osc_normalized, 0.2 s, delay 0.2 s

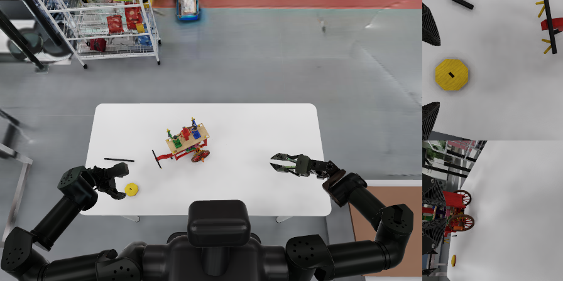R 412 -253 152, 29 82 -49, -96 25 -15, 17. L 309 413 89, 8 -24 -97, -95 -31 0, 76. Camera 29 1 1346, 37 1 -93, 1 -100 -1

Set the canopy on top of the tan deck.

[0.000, 0.000, 0.000, 0.000, 0.000, 0.000, 0.63, -0.003, 0.004, -0.040, 0.000, 0.000, 0.000, -0.62]
